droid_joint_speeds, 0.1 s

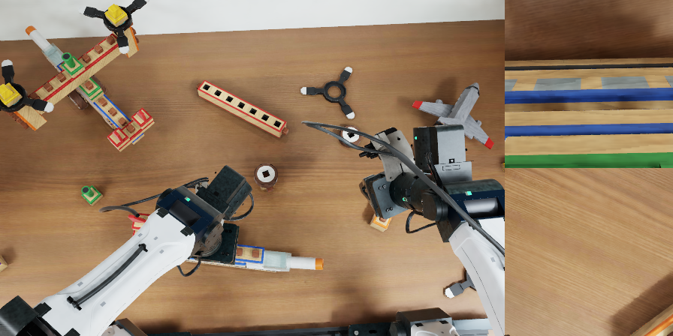R joints 3 65 52 -51 -11 -15, 268 -205 179, 42 21 -88, 37 -93 -5, 55. L joints -40 82 53 -60 -1 -29, 180 100 105, 1 -1 -100, -17 -99 1, 64. Camera 30 27 893, 36 -1 -93, -5 -100 -1

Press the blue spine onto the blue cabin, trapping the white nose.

[0.00, 0.00, 0.00, 0.00, 0.00, 0.00, 0.42, 0.00, 0.00, 0.00, 0.01, 0.00, -0.01, 0.75]
